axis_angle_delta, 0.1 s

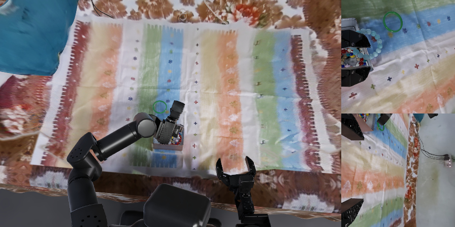R 372 -227 198, 94 14 -30, 16 -99 3, 82. L 512 24 115, 45 -14 -88, -30 -95 0, 9. Camera 54 33 1357, 38 1 -92, 8 -100 2

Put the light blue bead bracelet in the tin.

right gripper: 8.2
left position: -2.7 1.4 0.0; rotation: 0.12 0.36 0.92 2.7; gripper: 0.0
